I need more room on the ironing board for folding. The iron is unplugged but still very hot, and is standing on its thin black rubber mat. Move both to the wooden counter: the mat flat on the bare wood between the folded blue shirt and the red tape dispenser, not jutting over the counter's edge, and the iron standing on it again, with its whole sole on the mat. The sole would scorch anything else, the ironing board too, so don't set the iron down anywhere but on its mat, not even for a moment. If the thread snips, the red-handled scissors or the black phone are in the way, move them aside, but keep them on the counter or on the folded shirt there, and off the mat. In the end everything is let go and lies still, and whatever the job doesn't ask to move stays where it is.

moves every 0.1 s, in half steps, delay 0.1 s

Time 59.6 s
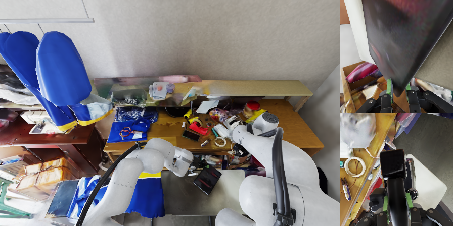C546 R620718380508599515558508419032e569605271 L573801383581557489443582508024e465678338

L498504498500500502476
L498504498
L498504498
L498504498
L498504498
L498504498
L498504498
L502476496
L506450496
L510426495
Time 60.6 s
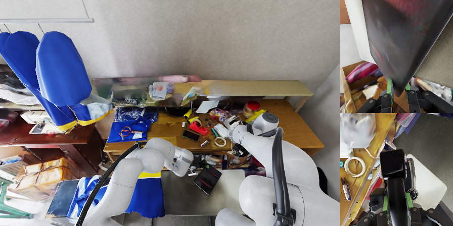C546 R620718380508599515558508419032e569605271 L573796383581558489443581509018e465674337

L512426495500500500482
L504456498500500500487
L494454502500500500490
L489440507500500500492
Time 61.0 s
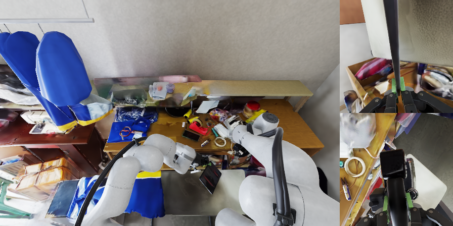C546 R620718380508599515558508419032e569605271 L575785383581558489442581509008e464664335

L488434505498500500492
L480436506498500498492
L467446509
L455436516
